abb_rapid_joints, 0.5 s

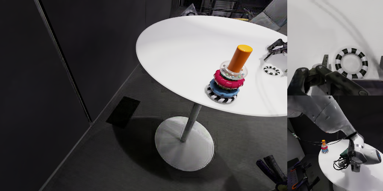R joints -31 50 -5 -90 39 105 30, 537 -209 24, -3 70 -72, 100 5 0, 88. Camera 284 527 414, 62 -29 -73, -42 -91 1
MoveAbsJ [-30.6,49.7,-4.9,-90.1,39.0,105.2,30.2], vmax, fine, tool0;
g_MoveTo 88.0;

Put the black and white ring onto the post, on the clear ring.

MoveAbsJ [-30.7,50.9,-4.9,-89.4,38.6,104.7,29.7], vmax, fine, tool0;
